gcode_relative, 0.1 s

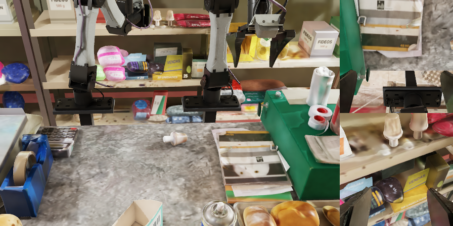R -491 -16 165, -91 40 -2, 40 91 -3, 58. L 270 272 316, 45 1 -89, -2 -100 -2, 87. Camera 1034 5 700, -82 6 -57, 6 100 2

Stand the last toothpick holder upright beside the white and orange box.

T1 G91 G1 X28.8 Y-1.9 Z1.9 A-1.1 B-2.6 C-1.3 S63.9
